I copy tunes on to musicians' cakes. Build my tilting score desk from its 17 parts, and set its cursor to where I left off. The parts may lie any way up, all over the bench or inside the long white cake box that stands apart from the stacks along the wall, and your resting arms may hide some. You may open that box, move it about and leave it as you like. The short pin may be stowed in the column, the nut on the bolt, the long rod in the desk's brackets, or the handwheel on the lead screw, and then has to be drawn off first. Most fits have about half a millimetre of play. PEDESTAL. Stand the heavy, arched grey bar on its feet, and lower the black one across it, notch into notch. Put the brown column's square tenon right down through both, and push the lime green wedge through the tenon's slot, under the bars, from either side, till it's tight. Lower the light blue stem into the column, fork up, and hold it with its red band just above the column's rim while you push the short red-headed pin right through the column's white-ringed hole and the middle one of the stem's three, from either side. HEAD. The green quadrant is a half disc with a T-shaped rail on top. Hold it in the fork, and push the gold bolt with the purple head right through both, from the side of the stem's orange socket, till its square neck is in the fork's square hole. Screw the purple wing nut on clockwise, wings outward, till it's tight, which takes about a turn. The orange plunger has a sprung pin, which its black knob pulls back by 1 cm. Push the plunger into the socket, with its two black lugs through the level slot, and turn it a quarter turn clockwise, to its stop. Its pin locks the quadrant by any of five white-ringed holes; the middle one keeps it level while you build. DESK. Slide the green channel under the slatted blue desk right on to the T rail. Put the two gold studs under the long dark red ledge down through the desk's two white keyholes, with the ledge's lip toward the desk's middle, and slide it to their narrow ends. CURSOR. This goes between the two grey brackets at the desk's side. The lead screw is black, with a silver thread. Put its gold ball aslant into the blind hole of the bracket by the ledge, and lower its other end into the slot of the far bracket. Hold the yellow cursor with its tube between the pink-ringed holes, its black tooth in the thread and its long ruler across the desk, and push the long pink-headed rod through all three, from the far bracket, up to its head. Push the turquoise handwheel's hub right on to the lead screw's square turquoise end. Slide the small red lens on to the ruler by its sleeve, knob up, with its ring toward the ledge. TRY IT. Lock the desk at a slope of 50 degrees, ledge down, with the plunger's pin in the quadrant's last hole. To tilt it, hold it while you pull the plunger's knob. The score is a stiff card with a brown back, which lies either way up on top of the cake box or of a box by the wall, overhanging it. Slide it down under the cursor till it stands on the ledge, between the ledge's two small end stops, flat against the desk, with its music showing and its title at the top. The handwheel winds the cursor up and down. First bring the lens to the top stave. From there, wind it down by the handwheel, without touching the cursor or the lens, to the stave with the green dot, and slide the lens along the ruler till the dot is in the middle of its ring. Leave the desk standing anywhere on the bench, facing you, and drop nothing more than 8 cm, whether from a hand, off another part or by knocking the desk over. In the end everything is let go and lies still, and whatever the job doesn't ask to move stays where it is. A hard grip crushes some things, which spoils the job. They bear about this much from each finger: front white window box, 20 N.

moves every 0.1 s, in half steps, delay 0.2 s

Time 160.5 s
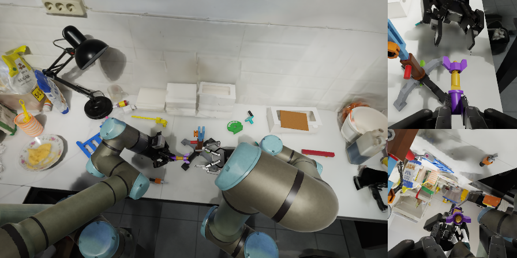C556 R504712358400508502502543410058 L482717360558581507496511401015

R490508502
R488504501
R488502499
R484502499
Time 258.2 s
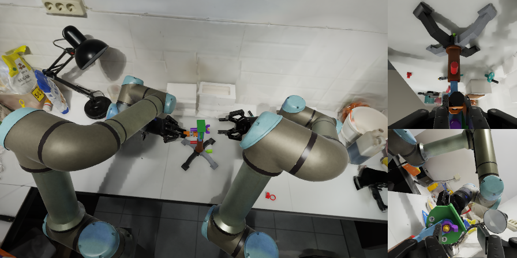C556 R529698390400499496499414551053 L495712388587550503496501600022

L506500500
L504498500
L504498500
L504500500
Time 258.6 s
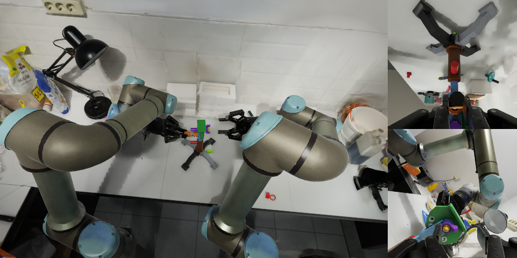C556 R529698390400499496499414551053 L496712388587550503496501600022

L506500502
L506500502
L500500500
L500500500
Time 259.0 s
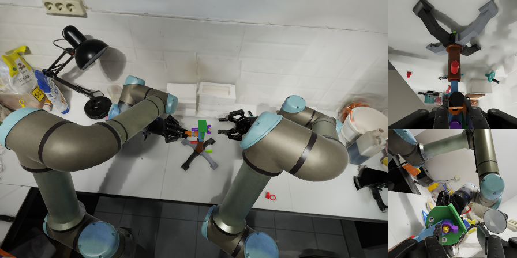C556 R529698390400499496499414551053 L497712388587550503496501600022

L498498500
hold
hold
hold
hold
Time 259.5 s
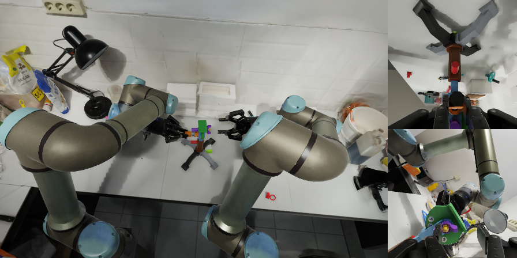C556 R529698390400499496499414551053 L497712388586550503496501600022

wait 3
L498498500502500502490
hold
L498498500502500504490
L500498498502500504490
L500498498502500506490
hold
L502500500
